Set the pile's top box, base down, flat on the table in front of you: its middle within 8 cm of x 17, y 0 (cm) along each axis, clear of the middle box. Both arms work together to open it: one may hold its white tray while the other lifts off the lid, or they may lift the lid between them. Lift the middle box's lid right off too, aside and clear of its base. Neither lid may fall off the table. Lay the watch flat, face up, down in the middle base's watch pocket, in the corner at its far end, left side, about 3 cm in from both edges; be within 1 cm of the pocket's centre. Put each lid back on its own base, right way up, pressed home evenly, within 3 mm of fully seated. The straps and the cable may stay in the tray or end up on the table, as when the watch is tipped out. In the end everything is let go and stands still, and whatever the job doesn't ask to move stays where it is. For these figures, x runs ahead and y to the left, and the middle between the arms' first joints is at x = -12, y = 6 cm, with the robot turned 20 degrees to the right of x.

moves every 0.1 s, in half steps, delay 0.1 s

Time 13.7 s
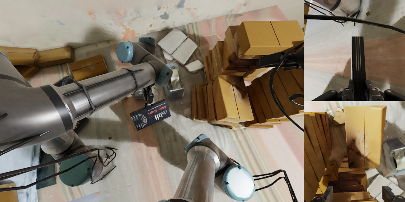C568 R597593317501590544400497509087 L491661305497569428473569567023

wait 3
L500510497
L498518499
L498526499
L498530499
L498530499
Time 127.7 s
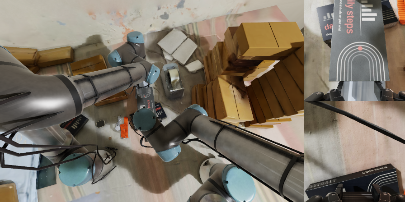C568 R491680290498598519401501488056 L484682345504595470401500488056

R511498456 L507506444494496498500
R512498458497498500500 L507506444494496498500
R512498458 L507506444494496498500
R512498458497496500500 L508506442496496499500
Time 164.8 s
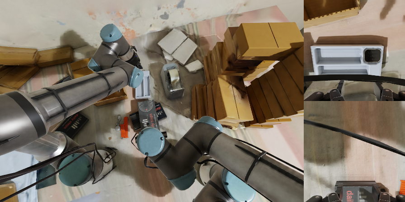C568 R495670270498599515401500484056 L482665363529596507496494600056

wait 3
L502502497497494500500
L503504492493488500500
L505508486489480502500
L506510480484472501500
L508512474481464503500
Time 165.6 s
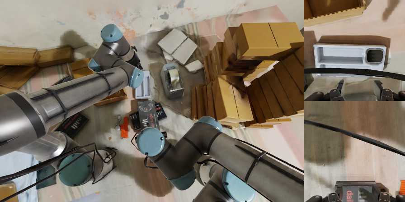C568 R495670270498599515401500484056 L482666362528596506492497600056

L509514470475456504500
L510518465472448505500
L510518461468442507500
L512520458467436509500
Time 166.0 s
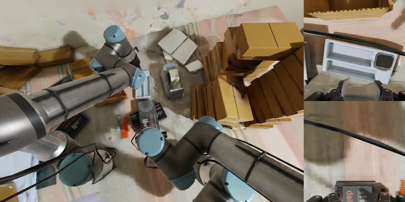C568 R495670270498599515401500484056 L483667358526597501474506597056

L512520455465432512500
L513520450465428515500
L511520449464424516500
L510520446465422519500
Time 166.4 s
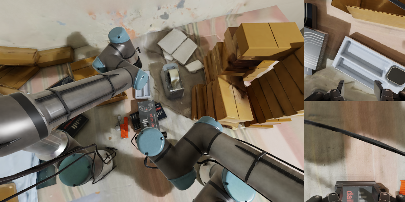C568 R495670270498599515401500484056 L484670352522597494448517584056

L509520445465420522500
L507518444467418523500
L507518444467418526500
L507516444469420527500
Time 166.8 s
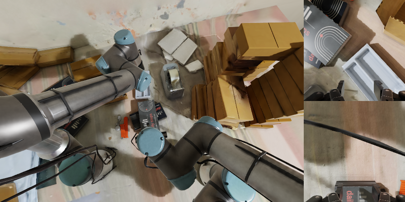C568 R495670270498599515401500484056 L485672346517598486423522559056

L506514446471422528500
L505512447473424528500
L504512452475428529500
L503510453478432528500
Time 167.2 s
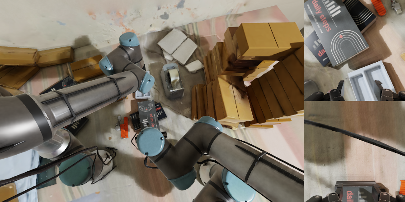C568 R495670270498599515401500484056 L485674339511597478406517528056

L502508458479438527500
L502506462483444525500
L501506467485450521500
L502504472489458519500
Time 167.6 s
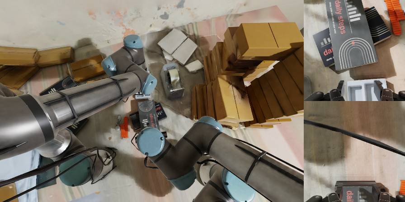C568 R495670270498599515401500484056 L485675333507596472400507501056

L500504478491466516500
L501504484494476513500
L501502491494486508500
L502502494497492505500
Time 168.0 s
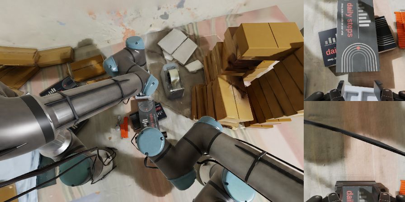C568 R495670270498599515401500484056 L485676330504595469401500486056

hold
hold
hold
hold
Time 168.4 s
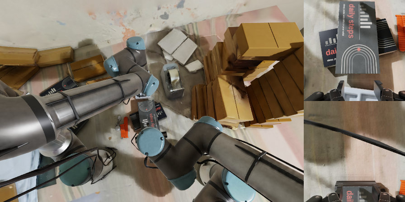C568 R495670270498599515401500484056 L485676330504595468401498483056

hold
R500512500 L502510501
R501524498503500502500 L501518498
R501534498 L500526497
R502540497 L499530494
R501540498503500502500 L497532493
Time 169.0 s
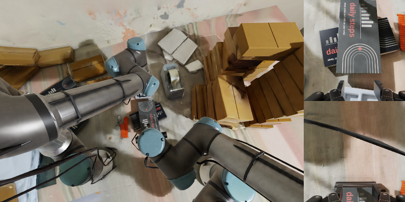C568 R495672270497599516401500484056 L486677330504595468401498483056

R501538498 L499530494
R501534498503500502500 L499528494500502500500
R500532497 L499526494
R500530497503500502500 L499524494
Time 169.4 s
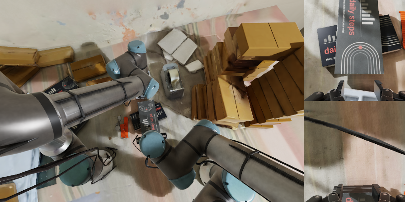C568 R495676270496598517401499484056 L486681329504595468401498483056

R500526497 L499520494
R501524498 L499520494
R501520498 L499518494
R500520500 L499518494
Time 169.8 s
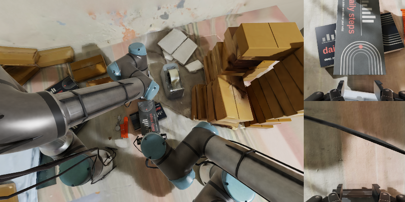C568 R495679270495598519401498484056 L486683329504595468401498484056

R502518501 L497518493
R502516501 L497516493
R502514501 L497514493
R500514503 L499514494
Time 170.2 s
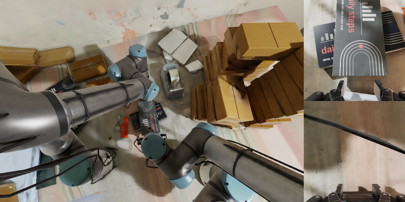C568 R495681270495598519401498484056 L486685328504595468401498484056

R500512503 L499512494
R499510502 L498510496
R500508503 L499508494
R500506503 L499506494
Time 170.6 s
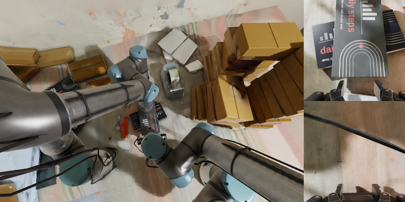C568 R495683270495598519401498484056 L486686328504595468401498484056

R499506504 L499506494
R499506504 L499506492
R501506506 L499506492
R501506506 L499506492
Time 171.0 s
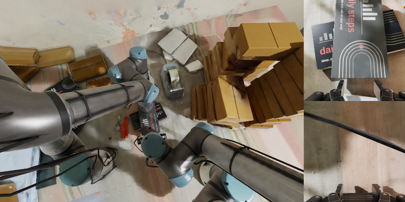C568 R495683270495598519401498484056 L486687327504595468401498484056

R500504507 L499504492
R500504507 L499502492
R500502507 L499500492
R500502507 L500500493
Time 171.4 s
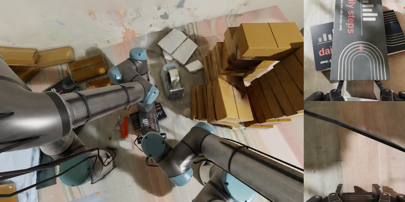C568 R495684271495598519401498484056 L486687326503595468401498484056

R498500506 L500500493
R498500506 L499500494
R498498506 L499500494
R498498506 L499500494
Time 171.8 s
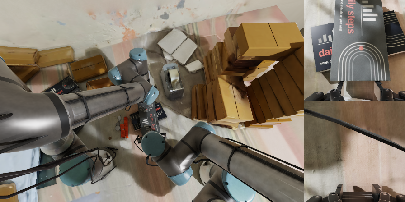C568 R495684271496598518401499484056 L486687326504595468401498484056

R498498506 L499500494
R498498506 L499500494
R498498506 L499500494
R499498504 L499500494
R499498504 L498500496
R498490506 L499492494
R498480506 L499484494
R496478517503502500500 L498480506500502500500
R492478529 L496480519
R490480539506504499500 L494480530501504498500
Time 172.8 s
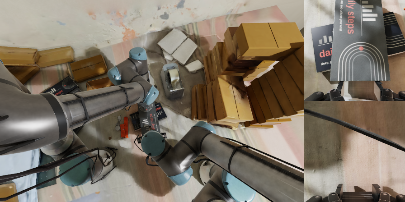C568 R495683272496598518401499484056 L486686326504595469401498484056

R487482547506504499500 L494482537
R490488539506502499500 L494488530
R489492541506502499500 L493492531501502498500
R489494544506502499500 L493494534502502497500
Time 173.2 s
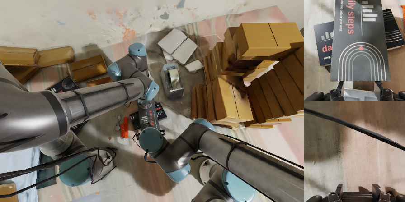C568 R494682276497598519401500485056 L486684330504595469401499485056

R487496550506504499500 L491494540
R485496553506504499500 L492494543504504498500
R486496556506504499500 L491496545
R486496556506504499500 L491496545504504498500
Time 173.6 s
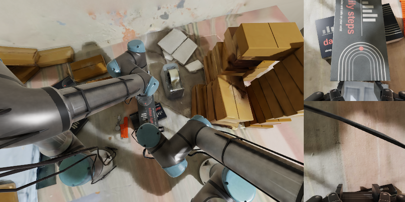C568 R493682280498598521401501486056 L485683335505595471401500486056

R486496556506504499500 L490496546
R485496553506504499500 L491496545
R485496553506504499500 L491496545503504500500
R487498554506504499500 L491496545
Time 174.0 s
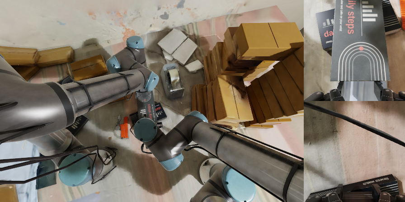C568 R491682286499597522401502487056 L484682341505596472401502487056

R487498554506504499500 L491498545504504498500
R486498556506502499500 L491498545
R486500556506502499500 L491498545
R486498556506502499500 L491498545504504498500
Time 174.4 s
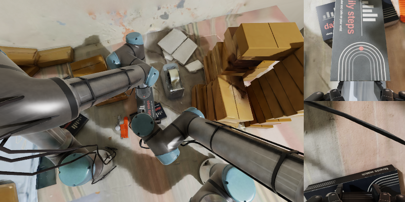C568 R490682292500597524401502489056 L484682347505596474401502489056

R486498556506504499500 L492498546
R487498554506504499500 L491498545
R487498554506504499500 L491498545501504498500
R487500554506504499500 L491500545501504498500
